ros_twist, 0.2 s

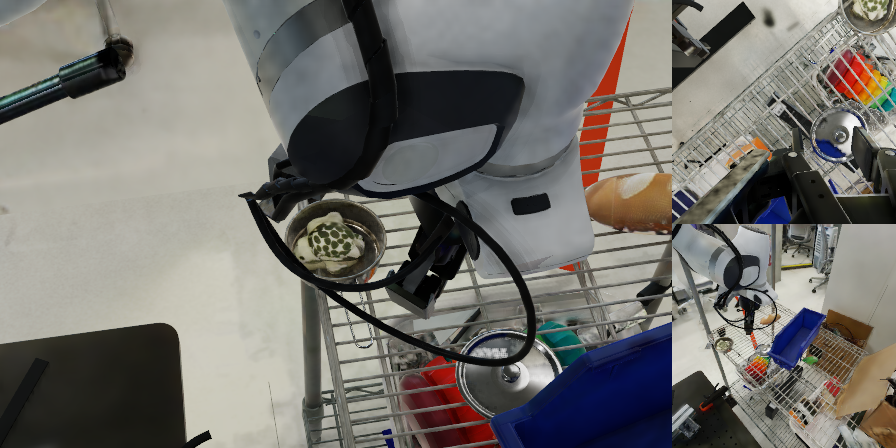R 528 228 211, -8 14 -99, 59 80 7, 40. Camera 414 -186 829, 6 60 -80, 99 -10 0

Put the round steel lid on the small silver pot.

twist: {linear: {x: 0.145, y: 0.037, z: -0.192}, angular: {x: -0.14, y: 0.04, z: -0.43}}
gripper: {position: 0.040}
